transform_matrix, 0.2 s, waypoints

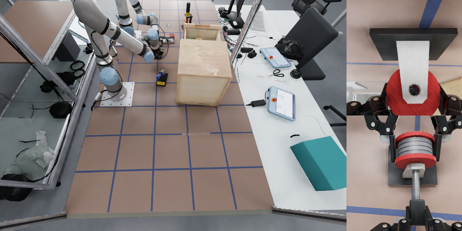R 313 6 70, 1 36 -93, 100 8 4, 21. L 305 92 65, 8 -82 -56, 100 9 0, 60. Camera 424 -1124 996, 2 48 -88, 100 -2 2
right matrix: -0.085 0.996 0.006 0.313 0.930 0.077 0.360 0.006 0.359 0.036 -0.933 0.070; gripper: 0.021
left matrix: -0.051 0.996 0.076 0.305 0.560 0.092 -0.824 0.092 -0.827 0.000 -0.562 0.065; gripper: 0.060

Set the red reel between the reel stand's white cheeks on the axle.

right matrix: -0.085 0.996 0.006 0.312 0.930 0.077 0.359 0.023 0.357 0.037 -0.933 0.070; gripper: 0.000
left gripper: 0.020
